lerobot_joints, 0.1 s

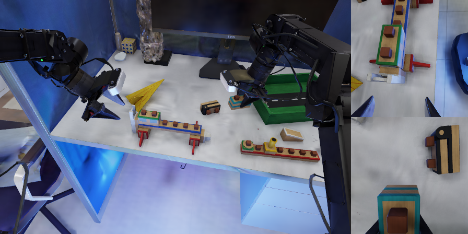R joints 4 139 134 -83 -14 -97, 469 -214 86, -3 25 -97, 98 21 2, 31. L joints -4 114 90 -57 38 90, 394 157 113, 3 -65 -76, -99 9 -12, 52. Camera -57 8 536, 71 -2 -71, 0 -100 3
{"right_j1.pos": 4.2, "right_j2.pos": 138.6, "right_j3.pos": 133.5, "right_j4.pos": -82.9, "right_j5.pos": -14.3, "right_j6.pos": -96.8, "right_grip.pos": 35, "left_j1.pos": -4.3, "left_j2.pos": 113.9, "left_j3.pos": 90.5, "left_j4.pos": -57.2, "left_j5.pos": 38.2, "left_j6.pos": 89.7, "left_grip.pos": 59}

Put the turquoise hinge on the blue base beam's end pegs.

{"right_j1.pos": 8.9, "right_j2.pos": 134.6, "right_j3.pos": 128.6, "right_j4.pos": -80.8, "right_j5.pos": -13.7, "right_j6.pos": -87.1, "right_grip.pos": 0, "left_j1.pos": -4.3, "left_j2.pos": 113.9, "left_j3.pos": 90.5, "left_j4.pos": -57.2, "left_j5.pos": 38.2, "left_j6.pos": 89.7, "left_grip.pos": 60}
